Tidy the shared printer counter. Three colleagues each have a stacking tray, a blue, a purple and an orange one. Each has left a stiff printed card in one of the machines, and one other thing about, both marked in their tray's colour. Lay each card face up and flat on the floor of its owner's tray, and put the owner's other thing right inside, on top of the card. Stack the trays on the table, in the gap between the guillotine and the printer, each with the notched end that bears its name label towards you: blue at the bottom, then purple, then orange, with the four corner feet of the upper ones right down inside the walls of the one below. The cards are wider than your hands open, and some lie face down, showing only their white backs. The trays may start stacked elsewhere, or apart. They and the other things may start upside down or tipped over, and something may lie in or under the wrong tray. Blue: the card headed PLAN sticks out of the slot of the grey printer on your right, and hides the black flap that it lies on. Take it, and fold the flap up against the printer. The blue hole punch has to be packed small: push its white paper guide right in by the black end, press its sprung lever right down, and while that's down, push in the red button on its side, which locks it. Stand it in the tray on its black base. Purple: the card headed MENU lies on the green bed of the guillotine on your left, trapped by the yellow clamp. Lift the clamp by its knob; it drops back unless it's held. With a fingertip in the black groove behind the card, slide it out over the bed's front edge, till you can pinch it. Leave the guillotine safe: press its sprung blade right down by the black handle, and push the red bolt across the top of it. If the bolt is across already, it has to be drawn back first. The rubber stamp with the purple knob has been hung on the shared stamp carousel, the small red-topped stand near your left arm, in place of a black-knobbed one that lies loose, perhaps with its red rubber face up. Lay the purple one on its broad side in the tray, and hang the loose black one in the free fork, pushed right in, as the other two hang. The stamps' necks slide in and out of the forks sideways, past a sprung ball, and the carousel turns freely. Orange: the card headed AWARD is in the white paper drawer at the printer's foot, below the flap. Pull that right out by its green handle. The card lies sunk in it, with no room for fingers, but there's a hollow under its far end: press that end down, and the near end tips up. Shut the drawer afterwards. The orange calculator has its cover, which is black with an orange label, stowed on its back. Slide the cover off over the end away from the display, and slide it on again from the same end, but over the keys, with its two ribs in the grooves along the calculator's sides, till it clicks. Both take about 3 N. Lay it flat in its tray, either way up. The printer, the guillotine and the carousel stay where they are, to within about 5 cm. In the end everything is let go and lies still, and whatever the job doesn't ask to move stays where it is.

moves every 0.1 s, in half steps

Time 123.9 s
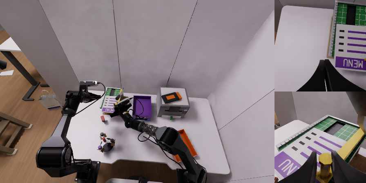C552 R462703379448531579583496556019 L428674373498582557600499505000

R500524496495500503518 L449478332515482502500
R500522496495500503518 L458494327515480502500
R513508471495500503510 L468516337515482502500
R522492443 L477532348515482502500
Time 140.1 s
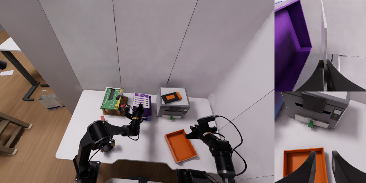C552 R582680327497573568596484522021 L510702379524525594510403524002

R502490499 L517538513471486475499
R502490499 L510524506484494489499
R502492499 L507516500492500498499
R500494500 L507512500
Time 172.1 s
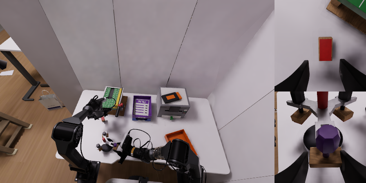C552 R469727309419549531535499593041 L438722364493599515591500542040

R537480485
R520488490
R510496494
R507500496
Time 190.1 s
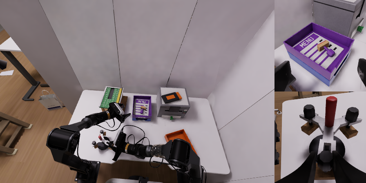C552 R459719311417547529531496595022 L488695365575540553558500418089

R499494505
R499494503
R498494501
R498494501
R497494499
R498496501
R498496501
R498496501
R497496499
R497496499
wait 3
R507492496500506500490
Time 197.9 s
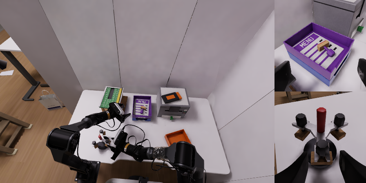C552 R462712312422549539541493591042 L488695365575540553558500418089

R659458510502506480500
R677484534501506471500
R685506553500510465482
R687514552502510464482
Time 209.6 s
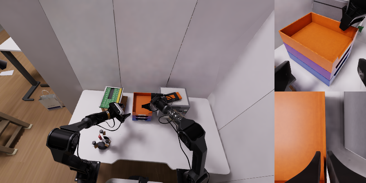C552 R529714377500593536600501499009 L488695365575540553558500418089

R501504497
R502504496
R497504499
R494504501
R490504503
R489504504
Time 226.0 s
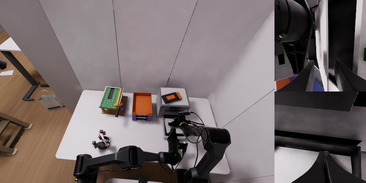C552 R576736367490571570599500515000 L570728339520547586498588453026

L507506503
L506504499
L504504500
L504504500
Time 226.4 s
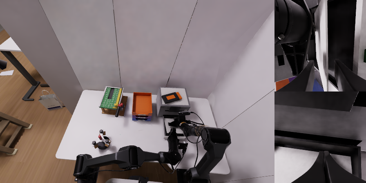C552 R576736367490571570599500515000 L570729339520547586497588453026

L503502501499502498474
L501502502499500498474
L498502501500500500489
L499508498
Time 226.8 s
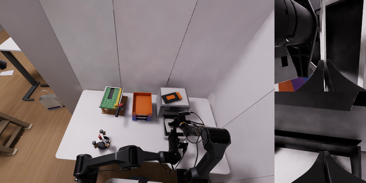C552 R576736367490571570599500515000 L571727340521545587498589454002

L497512495
L497512495
L498512497
L498510497
L498510497
L498508497
L498508497
L498508497
L498508497
L498508497
L499506498
L499506498
L499506498
L499506498
L499506498
L499506498
L499504498
L499504498
L499504498
L499504498
L499504498
L499504498
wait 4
R501470490496500500500
R502442480493500500500
R533416473499508498500
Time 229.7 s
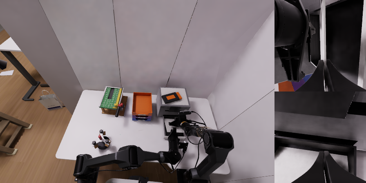C552 R576730365490572569599500515000 L571727340521545587498589454002

R562406472508514498500
R593410465517530497500
R607418457520542498500
R618434444516552495500
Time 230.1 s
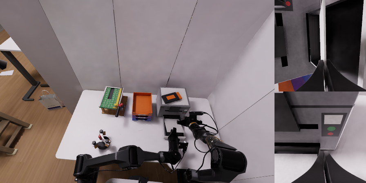C552 R591715360503565576600497498000 L571727340521545587498589454002

R623444436514558496500
R620456428511558498500 L499486494
R615462424510558501500 L497468488
R589472435508546502500 L499452482
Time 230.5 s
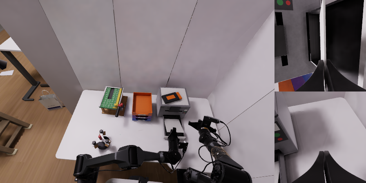C552 R611707350530559575594497465000 L570727340521546586498588453002

R567478448505534501500 L502440476
R535488470501518502500 L502418473
R513492487501508502500 L501398471
R500496496 L481390479
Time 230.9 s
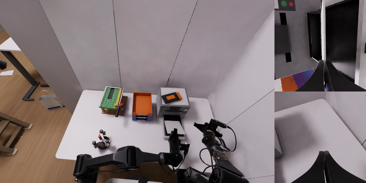C552 R618706345538558572589498454000 L570722334521550584496586450002

R499496498 L459386494507500496499
R497496499 L451396508509498495499
L449404524509492492499
L461414532513488490499
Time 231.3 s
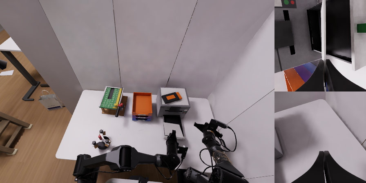C552 R618705345538558572589499454000 L563717329522553582490585448002

L479420536513490487499
L497418534514494485499
L504418535514494485499
L506418534514494485499
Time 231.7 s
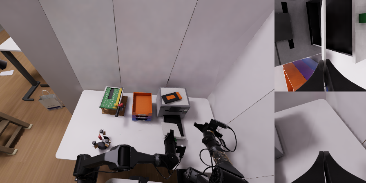C552 R618705345538558572589499454000 L561717330520553583491585448002

L506418534514496485499
L507426528512496486499
L507446519508498490499
L503472510504500495499
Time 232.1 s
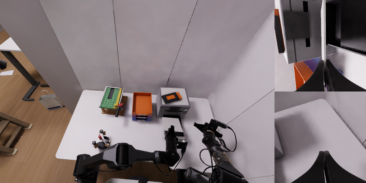C552 R618705345538558572589499454000 L562707334521547586498588452002

L501494502
L501502497
L501504497
L501504497
L501504497
L501506497
L501504497
L501504497
L501502497
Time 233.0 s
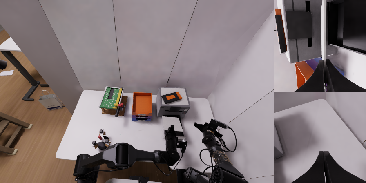C552 R618705345538558572589499454000 L561707335521547586498588452002

hold
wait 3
L503498505480500486499
L504494514462498471499
L510474520441496449499
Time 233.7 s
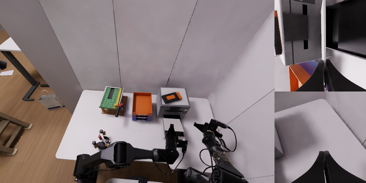C552 R618705345538558572589499454000 L563706334526555579504581442002

L511458526429494435499
L517426525427494420499
L521404520430494414499
L522384524436492408499
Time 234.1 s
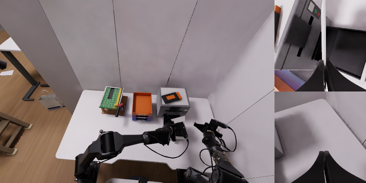C552 R618705345538558572589499454000 L564692339549566557535545418002

L519372528441490405499
R473510505498494504509 L512392556442482402499
R446520507497488507509 L507414582441476400499
R401540501493478511507 L488424612446468402499
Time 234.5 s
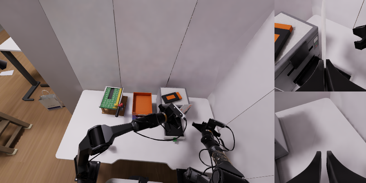C552 R613706346534559574591501458008 L566674349575548545555493416002

R368560490486474515500 L465422637453460402499
R354572470480470514500 L461422621457456405499
R355576452477470512500 L466426599457456405499
R368582427471470506500 L471448573453450405499
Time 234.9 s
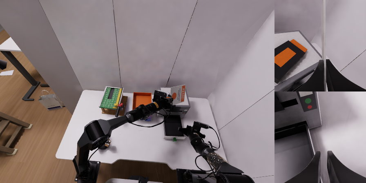C552 R588717341514568572597505476009 L559663369581521555556444439002

R380584408467468503500 L473472556446446406499
R408580397464470498500 L457514556445438416499
R428576391464472494500 L441546556444434426499
R458558411472478491500 L414574556447426438499
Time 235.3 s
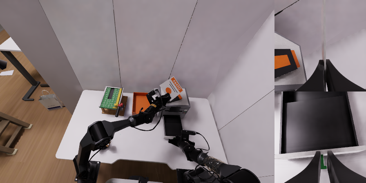C552 R570728326501580561600504494009 L551664377564506577535409478002

R479544429479486492500 L396590553449420446499
R495528456486494492500 L379610535453416460499
R503518475491498493500 L370624520452414470499
R507512484494500494500 L372622500458422481499
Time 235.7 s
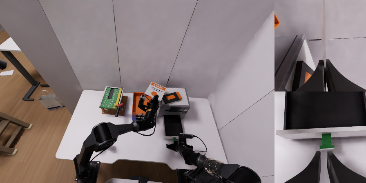C552 R568731321500583556600502498009 L530680382526518595514402515002

R508512486495500496500 L382614486463430489499
R508512486495498496500 L410588482472446496499
R509512488495500496500 L434566483479462501499
R507510491 L462540490489478502499
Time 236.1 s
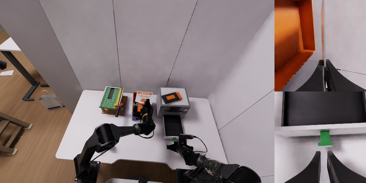C552 R568732320501583555600501498009 L516692379501531595503405531002

R504506495 L479524496495488503499
R502504496 L490516499498494504499
L495514499
L496514500
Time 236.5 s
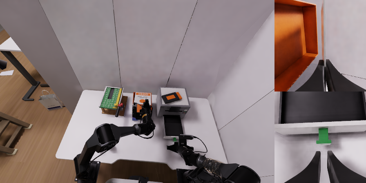C552 R569733319502584555600500498009 L514693378497533594502406533002

L496514500
L497510499
L497506499
hold
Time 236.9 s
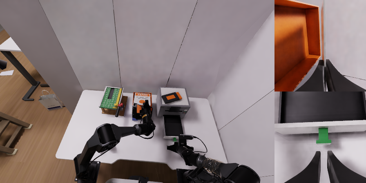C552 R569733319502584554600499498009 L514695378496533594503406533002

hold
hold
L501514497
L502530492500502500499
L501544495
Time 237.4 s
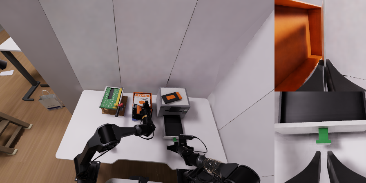C552 R569733319502584554600499498009 L514697377496534594503406534002

L502552499
L503544505
L505538509
L504528511
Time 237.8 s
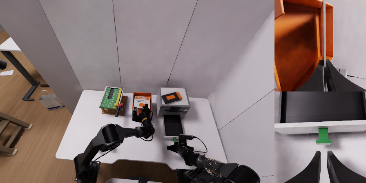C552 R569733319502584554600499498009 L514704377496533594504406534002

L502524515
L503514512
L502506511
L504500507
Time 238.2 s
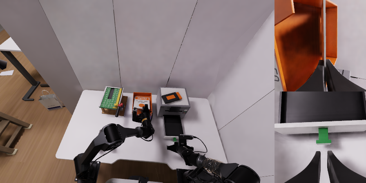C552 R569733319502584554600499498009 L514707378495533594504406533002

L506500506
L505500504501502497529
L503500505501502497529
L505500504499502498519
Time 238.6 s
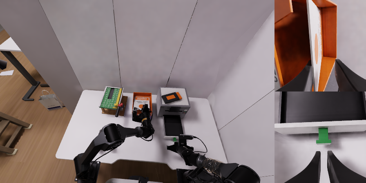C552 R569733319502584554600499498009 L514707378496533594504406533028

L504500502
hold
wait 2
L500504488
L500510477
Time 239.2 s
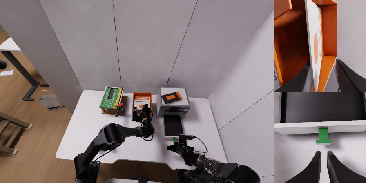C552 R569733319502584554600499498009 L514708378497533594504406533030

L497514467
L496514458
L494500455
L494488455
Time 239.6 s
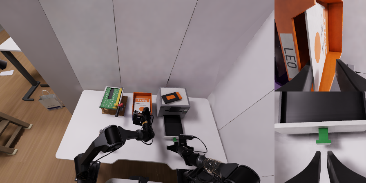C552 R569733319502584554600499498009 L515710373498534594505406534030

L493468449
L491452442
L492450447
L490454452
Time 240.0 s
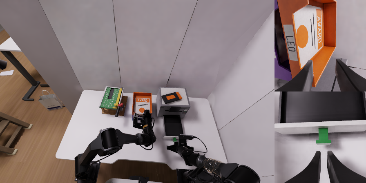C552 R569733319502584554600499498009 L516704366498534594503406534030

L489472469
L488486484
L486494492
L487496494
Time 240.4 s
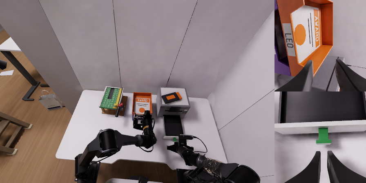C552 R569733319502584554600499498009 L516701363498533594504406534030

L488496496
L490496494
L492496495
L495496496
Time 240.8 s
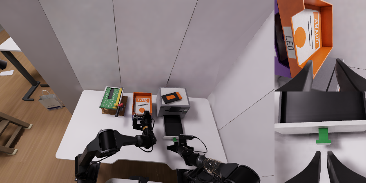C552 R569733319502584554600499498009 L515701362497533594504406533030

hold
hold
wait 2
R500514500 L505490516498516513500
R502528499 L508480530494530525500
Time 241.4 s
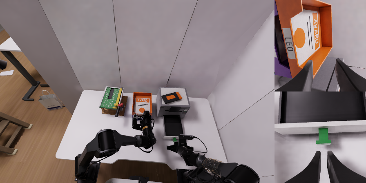C552 R569733319502584555600500498009 L514700362497533594506406533030

R503526524 L520464546493554544500
R502518550504500502500 L525454557497572558500
R500506579 L532450553502582566540
R497496597507498503500 L537452546509588569540
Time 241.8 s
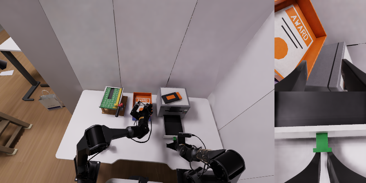C552 R570738325502584554600499498009 L518692372521539590547416526055

R499492608507498500500 L546458538516588570540
R500490609507500500500 L551462530521590567525
R500490609507500500500 L558468526528590562512
R502490608505500501500 L564468525533590559500
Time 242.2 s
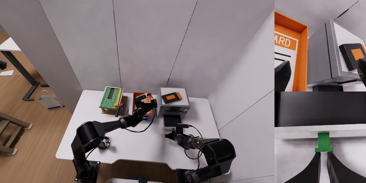C552 R569738342502583555600499498009 L527686378547543577578439486089

R503490607 L565476524537590555500
R503488607506498499500 L564488525541590553500
R504488596 L555512518533580543500
R505490562 L544518511529564529500
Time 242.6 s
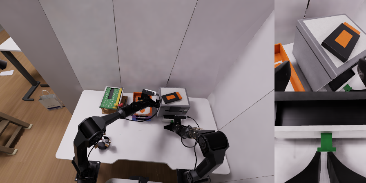C552 R569738357501582557600498500009 L537684381567545559574469440089

R506490552 L547522509533570524500
R506490545 L554522512541576515500
R504490546 L559524509545582508500
R503490533 L542518508538564498500
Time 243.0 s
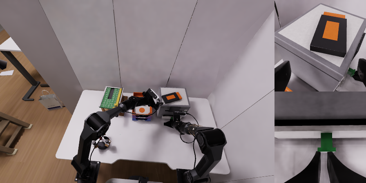C552 R569738363501582557600498500009 L545689382582543539546493412089

R504490523 L531508505530548492500
R504490514 L519496500516528492500
R505490513504504502500 L512490497508516493500
R504490511504504502500 L510488497500508493500
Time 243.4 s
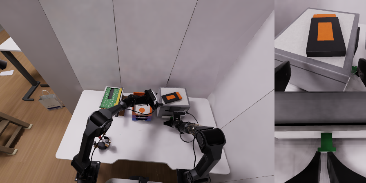C552 R569738364502582557600498500009 L547690383587538531533502406089

R504490511504504502500 L507492496499506494500
R504492511 L506494499497504495500
R503492510 L504494500497504495500
R501494506 L504496500497502495500
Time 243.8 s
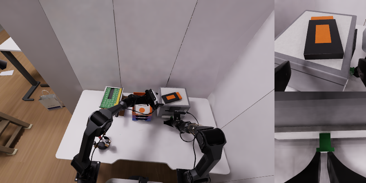C552 R570737364501582557600499499009 L548690382588537529531502405089

R501496506
R501496506
R500496504
R500496504
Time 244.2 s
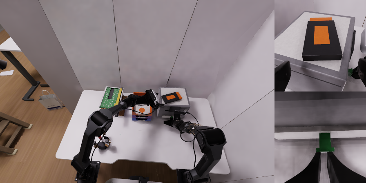C552 R570737364501582557600499499009 L549690382589536528530500405089

R500496504
R500496504
R500496504
R500496504
R500496504
R502496503
R502496503 L517506506
R500496504 L536514513
R502496503 L546518519
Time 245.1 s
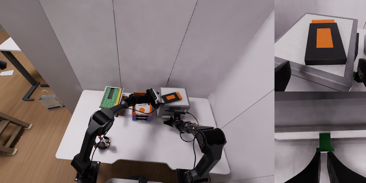C552 R570737364501582557600499499009 L552690384589535529531500405089

R502496503 L550524517
R502498503 L544522511
R502498503 L536516509
R502498503 L520510507
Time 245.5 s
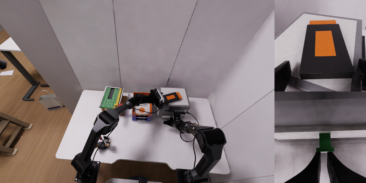C552 R570737364501582557600499499009 L558693386589535528530500405089

L510504506
L504502502
R501498502
R502498503
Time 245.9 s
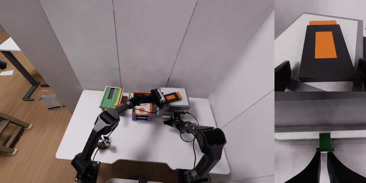C552 R570737364501582557600499499009 L559694386589535528530500405089

R502498503
hold
hold
hold
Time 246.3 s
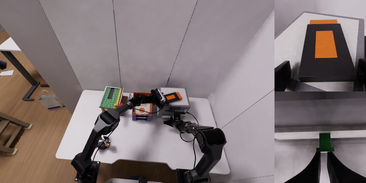C552 R570737364501582557600499499009 L559694387589536529531500405089

hold
R501498502
R501498502
hold
L500500500502500499460
L500500500502500499460
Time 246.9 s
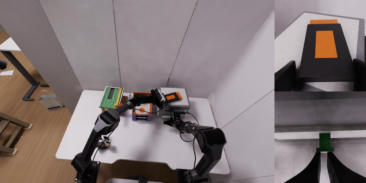C552 R570737364501582557600499499009 L559694387589536529531500405071

R502498503 L500500500502500499460
L498500501500500500460
R501498502 L499500498500500500460
R501498502 L500500500499500498460
